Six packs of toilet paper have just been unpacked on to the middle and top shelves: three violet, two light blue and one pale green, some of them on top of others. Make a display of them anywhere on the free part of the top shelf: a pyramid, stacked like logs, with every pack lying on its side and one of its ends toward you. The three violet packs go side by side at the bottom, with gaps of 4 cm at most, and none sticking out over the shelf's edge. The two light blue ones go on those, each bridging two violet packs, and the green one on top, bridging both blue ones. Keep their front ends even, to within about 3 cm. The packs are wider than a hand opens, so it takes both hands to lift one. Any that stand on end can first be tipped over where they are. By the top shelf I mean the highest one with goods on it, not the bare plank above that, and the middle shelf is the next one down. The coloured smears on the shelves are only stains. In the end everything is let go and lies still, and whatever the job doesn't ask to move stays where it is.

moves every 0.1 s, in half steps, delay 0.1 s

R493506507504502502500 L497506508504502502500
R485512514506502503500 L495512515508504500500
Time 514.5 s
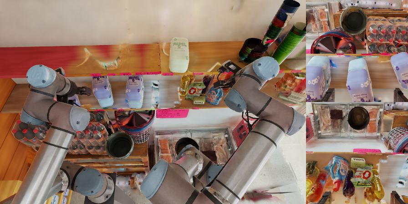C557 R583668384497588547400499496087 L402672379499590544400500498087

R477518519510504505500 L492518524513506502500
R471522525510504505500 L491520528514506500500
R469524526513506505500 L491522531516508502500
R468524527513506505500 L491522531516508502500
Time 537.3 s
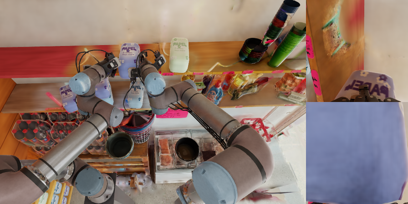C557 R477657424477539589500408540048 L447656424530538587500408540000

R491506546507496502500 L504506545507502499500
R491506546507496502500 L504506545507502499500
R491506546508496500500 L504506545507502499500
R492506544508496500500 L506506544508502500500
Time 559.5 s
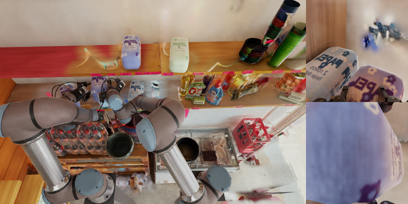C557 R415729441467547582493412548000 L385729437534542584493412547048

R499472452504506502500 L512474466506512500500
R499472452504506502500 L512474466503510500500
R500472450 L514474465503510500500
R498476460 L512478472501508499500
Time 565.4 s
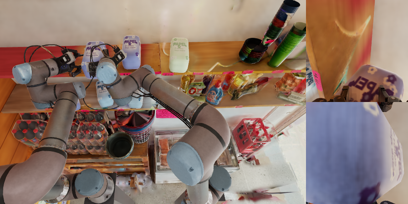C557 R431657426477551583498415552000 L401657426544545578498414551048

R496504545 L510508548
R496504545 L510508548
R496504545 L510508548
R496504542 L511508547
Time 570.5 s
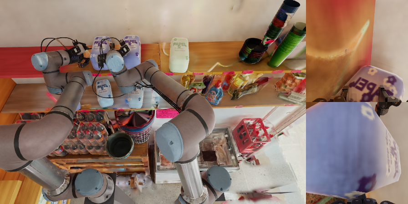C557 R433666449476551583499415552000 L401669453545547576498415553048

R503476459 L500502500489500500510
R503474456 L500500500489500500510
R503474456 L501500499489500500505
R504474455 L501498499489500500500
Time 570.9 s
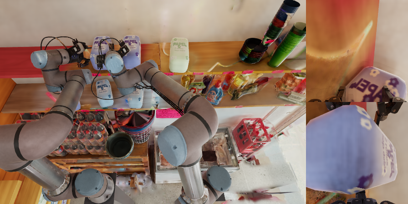C557 R433664445476551583499415552000 L401669453545550574498418557058

R504474455 L503498497487500501500
R504476461 L503498497489500500500
R504476461 L503498497489500500505
R504476461 L503498497489500500505
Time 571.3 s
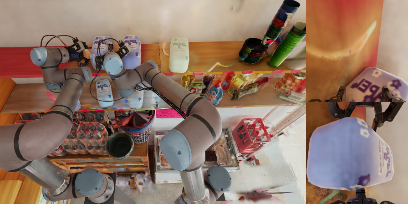C557 R433661440476551583499415552000 L401670453545554571498421561057

R503474459 L503498500489500500505
R503474456 L503496500489500500505
R503474456 L503496500489500500500
R504474455 L501498499489500500500
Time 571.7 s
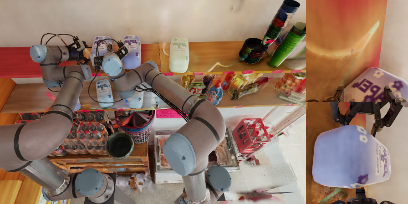C557 R434658435476551583499415552000 L401670453545557569498424565062

R504474455 L503500497489500500500
R504476461 L501500499490500501500
R515482469 L516500499493500501500
R526486478 L527500499
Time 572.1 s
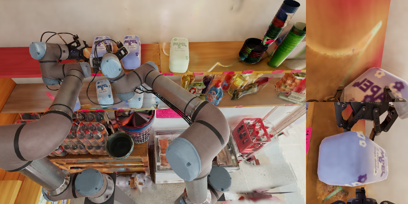C557 R434655430476551583499415552000 L401670453545560566498427568062

R536490483 L538500500
R543492487 L544498500
R547492492 L548498499
R544494492 L545498499
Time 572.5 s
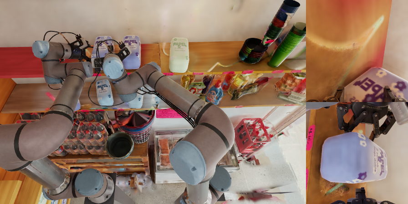C557 R438654428476551583499415552000 L406670453545561565498428569062

R546494493 L545498499
R546494493 L548498499
R548494493 L548498499
R550494492 L551498499
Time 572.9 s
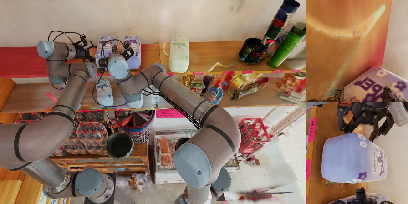C557 R443654427476551583499415552000 L411670453545561565498428569062

R550492492 L551498499
R546494493 L548498499
R536494494 L537498498
R528496495 L528496498
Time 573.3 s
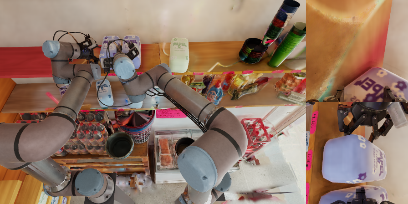C557 R448653427476551583499415552000 L416670453545561565498428569062

R519496496 L520496498
R513498499 L513498499
R507494493 L502494493
R506492489 L493492487
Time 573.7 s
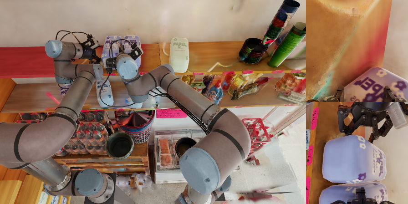C557 R451653426476551583499415552000 L419670453545561565498428569062

R507476461 L490476460
R508462435 L489460433
R510448411 L492448412
R512440399 L493438396
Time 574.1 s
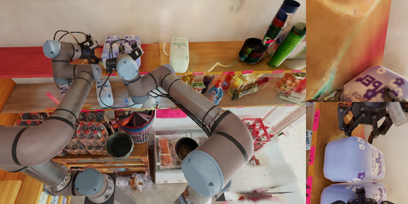C557 R451650423476551583499415552000 L418668450545561565498428569062

R511452418 L496452416
R509466442 L498466439
R507480466 L500480465
R503490483 L501490480
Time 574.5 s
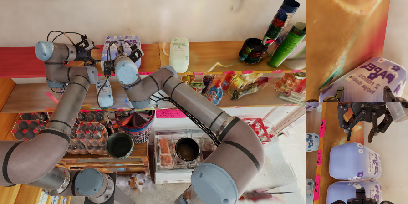C557 R452644413476551583499415552000 L417662440545561565498428569062

R503496492 L500494489
L500498494
R500504503
R500504506
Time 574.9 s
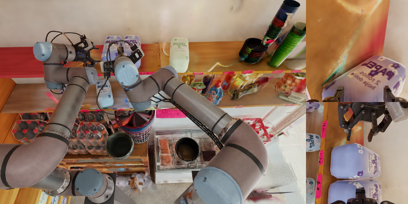C557 R453643411476551583499415552000 L417661438545561565498428569062

R498504507
R498504507
R497504506
R498502504
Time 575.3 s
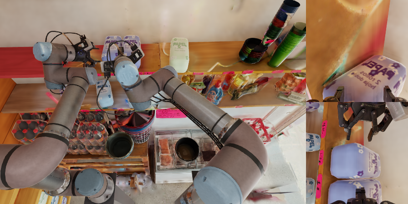C557 R453643411476551583499415552000 L417661438545561565498428569062

hold
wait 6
R495504494500498500500 L493504493500498500500
R489510491500494500500 L483510485500494500500
R483516488503492500500 L477514478500492500500
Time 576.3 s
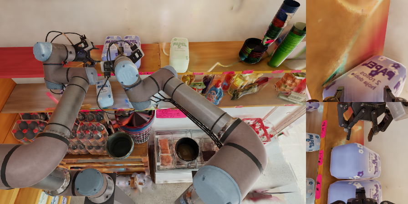C557 R452644411475551583498415552000 L417661438545561565498428569062

R481522488503490500500 L471518472501490499500
R478524488503488500500 L468520469503488500500
R478526488501488501500 L467520468503488500500
R476526487500488500500 L467522468503488500500
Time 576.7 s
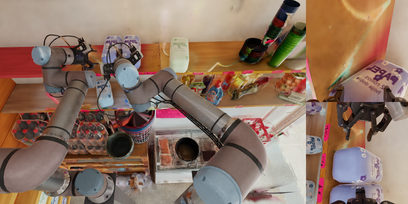C557 R450646410472550582496414551000 L413663435542561568495427569062

R476526487500488500500 L466520469501488501500
R476526489500488500500 L467522471501488501500
R475528491500488500500 L467522471501488501500
R473530492500488500500 L466522469503488500500
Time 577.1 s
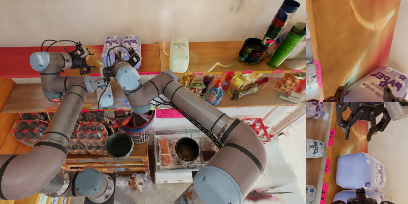C557 R447648408468549581494414550000 L409666431538560570492427568062

R475534494501488499500 L466522469503488500500
R473534495503488500500 L466522469503488500500
R473534495503488500500 L466522469504488502500
R473534495501488501500 L466522469504488502500
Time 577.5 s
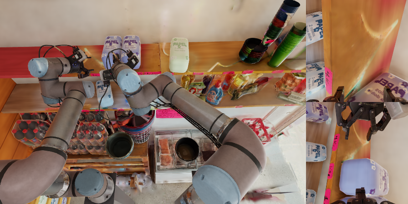C557 R444652408464549579492413549000 L405669428535560572488426566062

R473532495500488500500 L467522471504488502500
R472534496500488500500 L467522471504488502495
R472536499500490500500 L467522471504490502495
R470538500501490501500 L466524472504490502495
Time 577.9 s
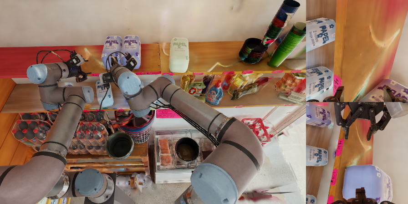C557 R441655407459548578489413548000 L401671425531558575486425564062

R469540502501490501500 L466524472504490502490
R469540502501490501500 L466524472506490503500
R469540502501490501500 L466524472506490503500
R467540500503490500500 L466524472506490503500
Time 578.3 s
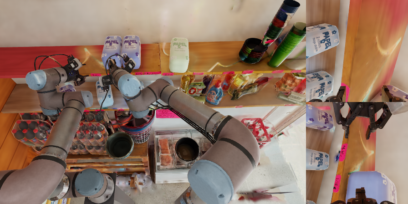C557 R438659407457548576488413548000 L398674422528557577484424563056

R470538500503490500500 L467524473506490503504
R469538502503492500500 L467524476506490503500
R469538505501492501500 L468524478506492503500
R469540505500494500500 L467524479504492504500
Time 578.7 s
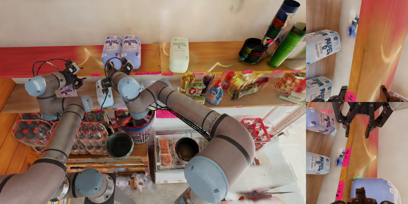C557 R434663408453546575487412546000 L393677419523556580482422560054

R467540506500494500500 L467524479504494504496
R466542505500494500500 L467524479504494504494
R464542506501494501500 L467524479506494503494
R464540506501494501500 L467524479506494503494
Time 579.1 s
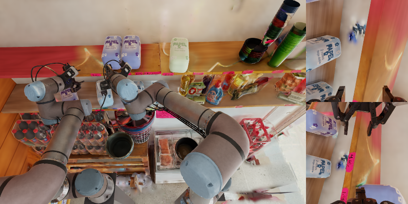C557 R430668408451546574486412545000 L389680417520555581482421558056

R467538506501494501500 L471522481504494502500
R467538506 L471522483504496502500
R467538506 L472524485504496502500
R466536507 L471526486
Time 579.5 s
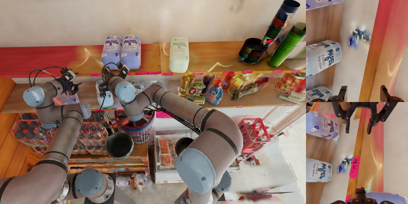C557 R426672409449546573485412545000 L385683415518553583481419556052

R466538507 L469526488503498503500
R467538509499498501500 L469526488503498503500
R467538509 L469526488503498503500
R467538509 L469528488504498504500
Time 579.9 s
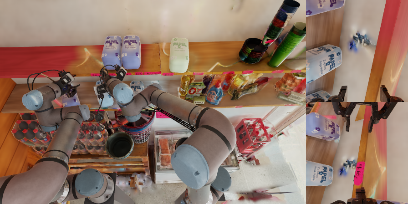C557 R422676410449546573485412545000 L382686413516552584481418554052

R467536509500496500500 L471526489
R467536509 L472528491503498503493
R467538509 L472528493503498503493
R467538509 L472528493504498502493
